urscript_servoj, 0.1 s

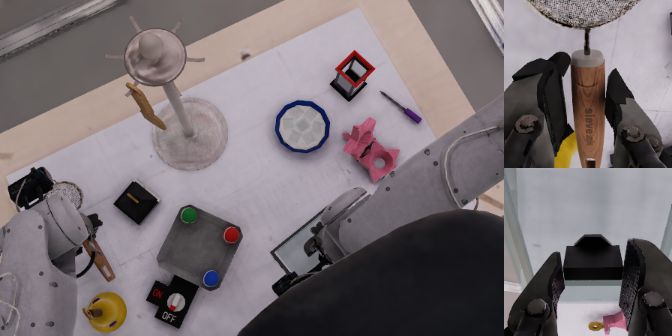R joints -7 -53 -37 -118 -40 -4 55, 201 -111 111, -3 10 -99, 98 21 -1, 39. L joints 58 -66 -53 -71 49 27 -70, 433 252 65, 12 1 -99, 11 -99 0, 21. Camera 195 35 1134, 19 -10 -98, -45 -89 0
servoj([-0.1256, -0.9276, -0.6388, -2.0571, -0.6956, -0.0638, 0.9646]) # right
rq_move(172) # right
servoj([1.0049, -1.1507, -0.9334, -1.2388, 0.8510, 0.4732, -1.2170]) # left
rq_move(210) # left

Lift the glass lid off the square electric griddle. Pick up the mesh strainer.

servoj([-0.1803, -0.8929, -0.6605, -2.0390, -0.7538, -0.0325, 0.9446]) # right
rq_move(204) # right
rq_move(237) # left
